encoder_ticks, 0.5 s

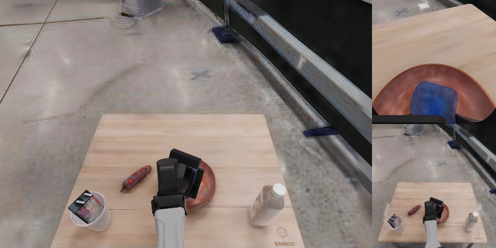R joints 5 125 92 -8 25 19, 565 -7 56, 73 -36 -59, -44 -90 0, 59. Camera 235 0 741, 66 -1 -75, -2 -100 -1
2106,3471,3098,1962,2330,2268,59

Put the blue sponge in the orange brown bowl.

2108,3484,3060,2026,2341,2274,18
